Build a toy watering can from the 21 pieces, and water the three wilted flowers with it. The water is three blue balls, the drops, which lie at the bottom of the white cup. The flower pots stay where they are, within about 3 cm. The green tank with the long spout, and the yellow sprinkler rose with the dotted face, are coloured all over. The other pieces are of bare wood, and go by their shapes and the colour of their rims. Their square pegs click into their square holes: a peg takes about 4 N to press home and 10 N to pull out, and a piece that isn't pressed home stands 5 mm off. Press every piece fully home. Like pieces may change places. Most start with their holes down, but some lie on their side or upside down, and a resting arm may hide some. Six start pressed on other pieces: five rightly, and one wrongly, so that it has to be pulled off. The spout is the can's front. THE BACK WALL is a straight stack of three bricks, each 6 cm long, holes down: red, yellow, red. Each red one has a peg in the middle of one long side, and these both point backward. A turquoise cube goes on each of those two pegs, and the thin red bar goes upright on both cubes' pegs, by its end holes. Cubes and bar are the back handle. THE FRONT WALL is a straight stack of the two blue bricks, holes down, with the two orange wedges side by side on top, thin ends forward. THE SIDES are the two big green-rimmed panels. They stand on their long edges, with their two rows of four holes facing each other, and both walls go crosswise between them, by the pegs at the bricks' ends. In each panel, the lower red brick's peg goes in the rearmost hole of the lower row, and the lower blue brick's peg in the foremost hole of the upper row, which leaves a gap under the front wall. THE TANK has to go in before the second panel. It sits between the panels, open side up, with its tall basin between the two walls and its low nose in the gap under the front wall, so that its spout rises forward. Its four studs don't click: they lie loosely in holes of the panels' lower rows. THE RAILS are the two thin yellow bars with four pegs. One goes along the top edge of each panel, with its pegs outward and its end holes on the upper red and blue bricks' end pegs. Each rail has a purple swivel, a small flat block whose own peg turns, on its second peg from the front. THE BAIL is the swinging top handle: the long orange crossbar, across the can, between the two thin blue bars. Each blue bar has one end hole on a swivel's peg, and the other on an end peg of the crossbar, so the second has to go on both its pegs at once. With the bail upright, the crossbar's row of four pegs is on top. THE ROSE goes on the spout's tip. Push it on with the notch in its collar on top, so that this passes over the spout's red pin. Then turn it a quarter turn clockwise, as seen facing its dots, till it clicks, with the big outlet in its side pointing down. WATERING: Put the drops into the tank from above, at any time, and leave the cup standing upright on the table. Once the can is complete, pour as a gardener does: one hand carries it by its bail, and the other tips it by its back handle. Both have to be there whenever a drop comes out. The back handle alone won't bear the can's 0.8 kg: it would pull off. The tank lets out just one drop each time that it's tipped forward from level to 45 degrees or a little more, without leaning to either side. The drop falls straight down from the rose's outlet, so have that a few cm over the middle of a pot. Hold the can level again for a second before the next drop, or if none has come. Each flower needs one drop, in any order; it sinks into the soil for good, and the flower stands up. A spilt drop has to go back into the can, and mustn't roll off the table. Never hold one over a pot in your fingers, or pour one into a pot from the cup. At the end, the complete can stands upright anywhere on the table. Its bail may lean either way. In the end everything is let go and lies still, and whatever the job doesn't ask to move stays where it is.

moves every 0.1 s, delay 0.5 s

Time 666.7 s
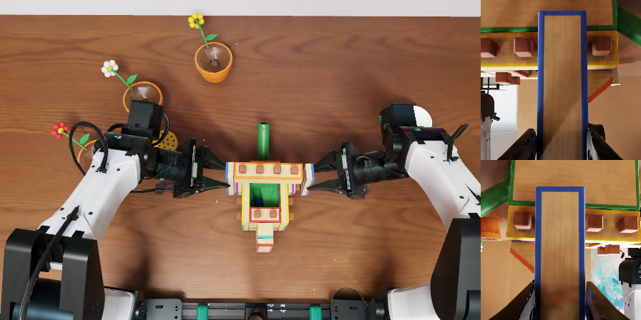C570 R529693305415553498504503400031 L494689309585552498504497600031

L498508497496499503490
L498508497496499503490
L498508497496498503490
L498508497496498503490
L498508497496498503490
L498508496495498503490
L498508496495498503490
L498508496495498503490
L498508496496498503490
L498508496496498503490
R499500500 L498508496495498503490
R498500499 L498508496495498503490
R498500499500499501490 L498508496495498503490
R497500498 L498508496496498503490
R496500498 L498508496496498503490
R495499498 L498508496495498503490
R494498498500499502490 L498508496495498503490
R493497497500498503490 L498508496495498503490
R494497497500498503490 L498508496496498503490
R494497497500498503490 L498508496496498503490
R494497498500498503490 L498508496495498503490
R494497498500499503490 L498508496495498503490
R494497497500499503490 L498508496495498503490
R494497497500499503490 L498508496496498503490
R494497497500499503490 L498508496496498503490
R494497497500499503490 L498508496495498503490
R494500496499499502490 L498508496495498503490
R495502495497499500490 L498508496495498503490
R496505493495499499490 L498508496496499503490
R496507492494500499490 L499508496496499503490
R496509491493500498490 L499508497496499503490
R497511489491500497490 L499508497496499503490
R497511489491500497490 L499507497496499503490
R497511490492500497490 L499508497496499503490
R497511490492500497490 L499507497496499503490
R497511489492500497490 L499507497496499503490
R497511490492500497490 L499507497496499503490
R497510490492500497490 L499507497496499503490
R497510490492500497490 L499508497496499503490
R497510490492500497490 L499507497496499503490
R500514489491501495490 L499507497496499503490
R503518488489501492490 L499508497496499503490
R503519487488501492490 L499508497496499503490
R502520486487502492490 L499507497496499503490
R502520486486502492490 L499507497496499503490
R502521484485502491490 L499507497496499503490
R503521484485502491490 L499507497496499503490
R503521484486502491490 L499507497496499503490
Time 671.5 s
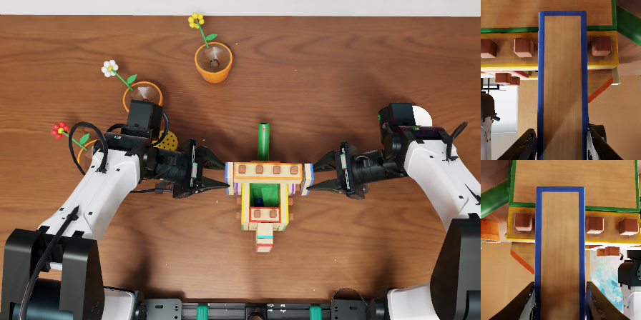C570 R529693305416554497505503400031 L494689309586552498504497600031

R503521485486502492490 L499507497496499503490
R503521484486502492490 L499507497496499503490
R503521485486502492490 L499507497496499503490
R503521485486502492490 L499507497496499503490
R503521485486502492490 L499507497496499503490
R503521485486502492490 L499507497496499503490
R502520484486502493490 L499507497496499503490
R501520484486502495490 L499507497496499503490
R501520484486502495490 L499507497496499503490
R501520484486502494490 L499507497496499503490
R501520484486502494490 L499507497496499503490
R501520484486502494490 L499507497496499503490
R501520484486502494490 L499507497496499503490
R501520484486502494490 L499507497496499503490
R501520484486502494490 L499507497496499503490
R501520484486502494490 L499507497496499503490
R499510491492501498490 L499507497496499503490
R497499499499500502490 L499507497496499503490
R495496498499500503490 L499507497496499503490
R493494497498500505490 L499507497496499503490
R493492497498500505490 L499507497496499503490
R492491498498500506490 L499507497496499503490
R492489498499500507490 L499507497496499503490
R491487498499500508490 L499507497496499503490
R491487498499500508490 L499507497496499503490
R491487498499500508490 L499507497496499503490
R491488498499500507490 L499507497496499503490
R491488498499500507490 L499507497496499503490
R491488498499500507490 L499507497496499503490
R491488498499500507490 L499507497496499503490
R491488498499500507490 L499507497496499503490
R491488498499500507490 L499507497496499503490
R490487497499499508490 L499507497496499503490
R488487496499499509490 L499508497496499503490
R488488495498499509490 L499507497496499503490
R488488493497499509490 L499507497496499503490
R487488493496499509490 L499507497496499503490
R487489492496499510490 L499507497496499503490
R487488493496499510490 L499507497496499503490
R486487493497499510490 L499507497496499503490
R486487493497499510490 L499507497496499503490
R486487493497499510490 L499507497496499503490
R486487493497499510490 L500507497496499503490
R487487493497499510490 L500507497496499503490
